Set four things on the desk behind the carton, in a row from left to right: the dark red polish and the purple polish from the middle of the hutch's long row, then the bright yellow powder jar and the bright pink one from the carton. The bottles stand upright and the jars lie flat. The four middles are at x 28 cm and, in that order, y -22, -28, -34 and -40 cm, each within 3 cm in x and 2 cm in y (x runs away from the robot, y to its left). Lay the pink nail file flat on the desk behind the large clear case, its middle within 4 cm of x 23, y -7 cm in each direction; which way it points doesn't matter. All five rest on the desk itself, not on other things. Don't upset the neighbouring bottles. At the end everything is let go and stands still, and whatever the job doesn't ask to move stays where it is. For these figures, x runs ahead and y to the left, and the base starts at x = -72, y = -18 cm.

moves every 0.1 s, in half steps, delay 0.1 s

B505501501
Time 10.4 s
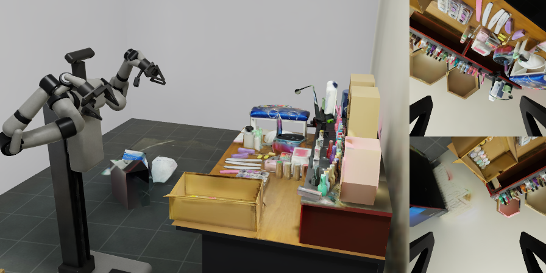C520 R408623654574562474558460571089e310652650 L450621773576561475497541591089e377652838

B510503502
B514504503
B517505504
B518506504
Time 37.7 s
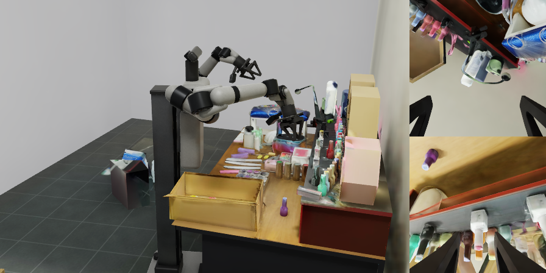C520 R591655666528592474564503577036e495608643 L566621802579561493476541588089e480652848

R542456548504466504500
R544462547505466506500
R530478531502478504500
R541486523502484504500
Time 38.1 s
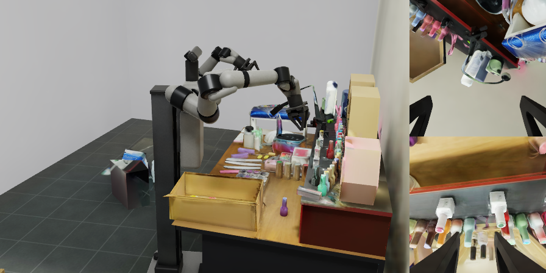C520 R599646675530594483544502590036e504596651 L566621802579561493476541588089e480652848

R553488526505480506500
R565482523502482502500
R564496515500488502500
R569508502
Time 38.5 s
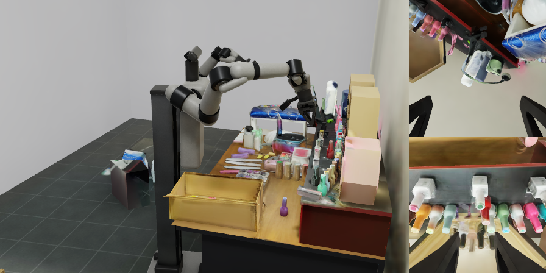C520 R610642679531594489532501595036e515592660 L566621802579561493476541588089e480652848

R570512496
R544516497
R528532499e536538514
R522540499e529544505
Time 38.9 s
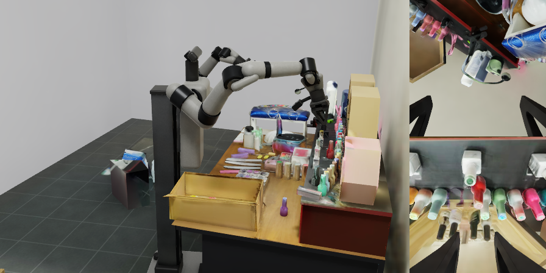C520 R621643679531594489531501595036e527594669 L566621802579561493476541588089e480652848

R521542494
R518536496
R516524498
R510514499
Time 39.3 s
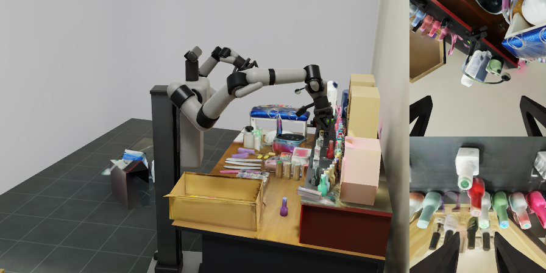C520 R625649678530595490531501595036e531600670 L566621802579561493476541588089e480652848

R506516497
R506516497
R506518497
R506516499
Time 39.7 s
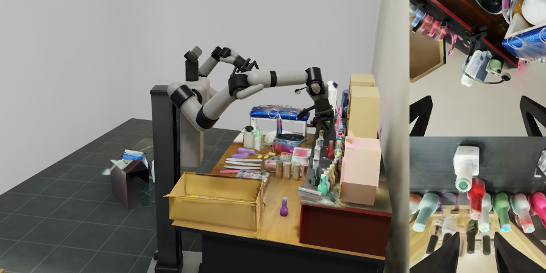C520 R626652677530595490531501595036e532602670 L566621802579561493476541588089e480652848

R508516497
R506512497
R504506500
R504502502
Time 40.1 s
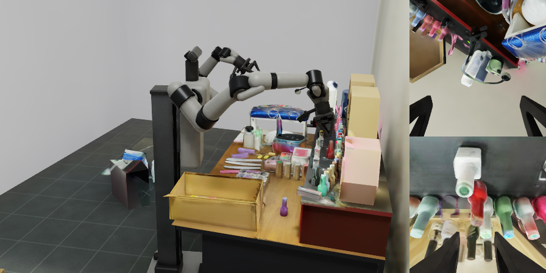C520 R626654677529595489531501595036e533603670 L566621802579561493476541588089e480652848

R502502502
hold
hold
R504500502
R504500502
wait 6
R504512500
R504522498
R506538497
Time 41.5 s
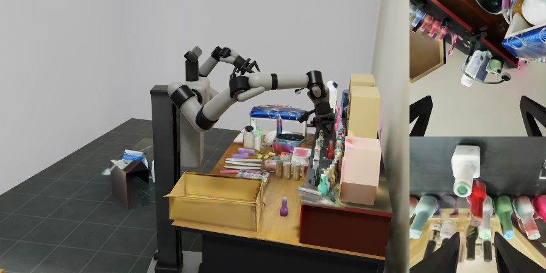C520 R627656677530595490531501595036e533604670 L566621802579561493476541588089e480652848

R508542497
R508538499
R508530499
R506518499
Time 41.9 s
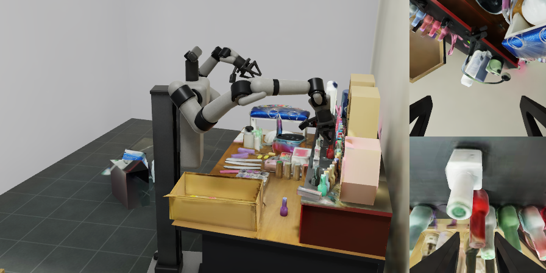C520 R629663676530595490531501595036e535608670 L566621802579561493476541588089e480652848

R504514500
R502506500502500500495
R502502500502500500495
R500500500500500500491
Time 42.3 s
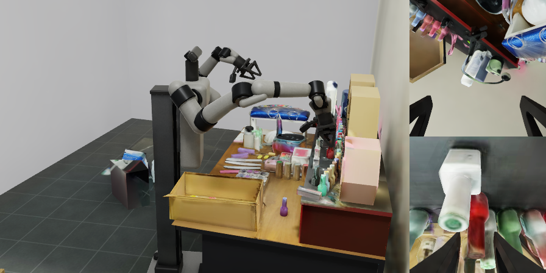C520 R630665676530595490531500595032e536610671 L566621802579561493476541588089e480652848

R498500500500500502491e500490504
R498502500500500502491
R498500498498500500491
R498498502498500500491
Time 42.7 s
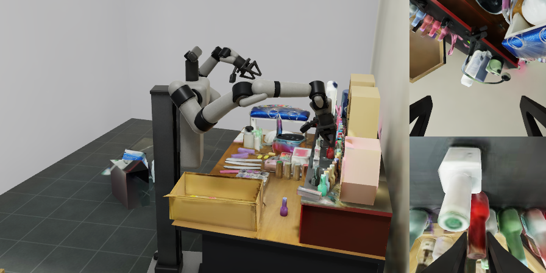C520 R630666676530595491531500595019e536609671 L566621802579561493476541588089e480652848

R496502500498500502492
R496502500500500502495
R496500500500500500495
R496490498500500502505
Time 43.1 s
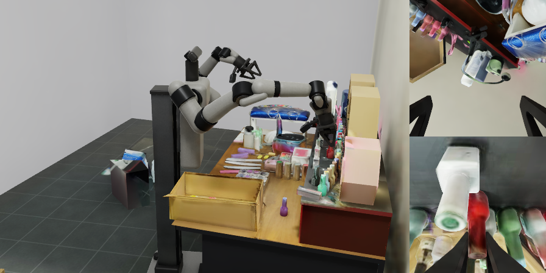C520 R630666676530595490531500595016e536609672 L566621802579561493476541588089e480652848

R496480500
R496454498
R498434496
R494416497
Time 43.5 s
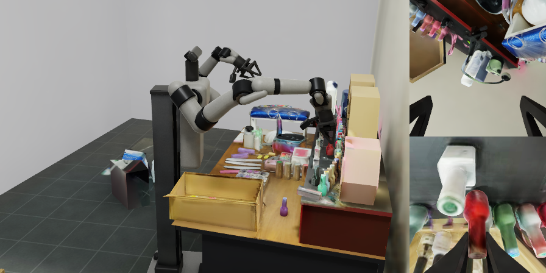C520 R630661676529595491531499595016e536607673 L566621802579561493476541588089e480652848

R488412501
R485420506e491462507
R486426502e491464507
R490460497
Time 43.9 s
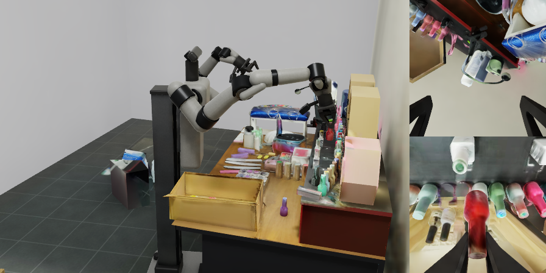C520 R628645678530595492531498595016e535603674 L566621802579561493476541588089e480652848

R495486493
R496502496e498490500
R494506501e496488502
R496502498
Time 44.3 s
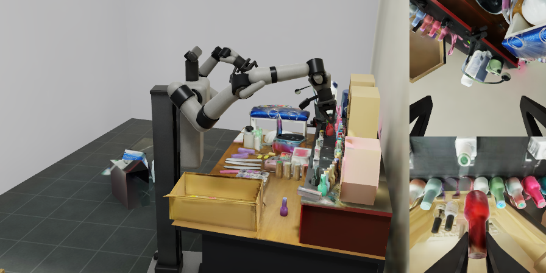C520 R627641677530595491532499595016e535602674 L566621802579561493476541588089e480652848

hold
hold
R496502500e496488502
R496502500e496486502
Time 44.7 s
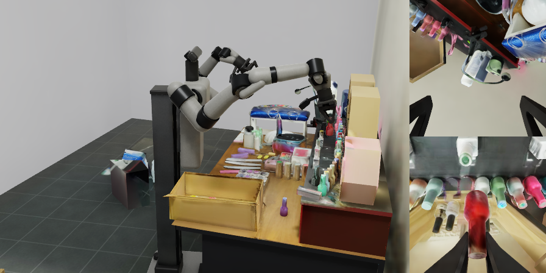C520 R627641677531595491532499595016e535602674 L566621802579561493476541588089e480652848

R496502498
hold
R498500496
Re496488502
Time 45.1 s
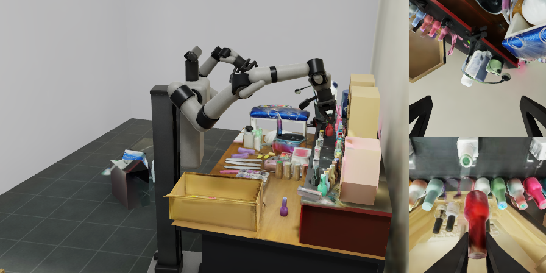C520 R627641677530595490532499595016e535602674 L566621802579561493476541588089e480652848

R496502500e496486502
R496500500e496484502
R496500498
hold
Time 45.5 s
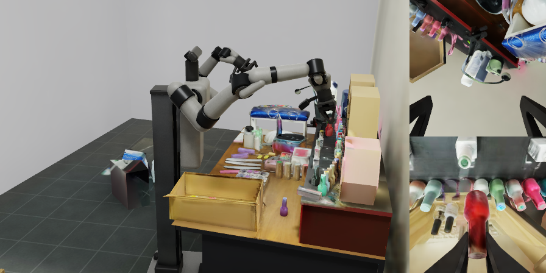C520 R627641677530595491531499595016e535602674 L566621802579561493476541588089e480652848

Re498490502
Re496488502
Re496486502
Re496486502
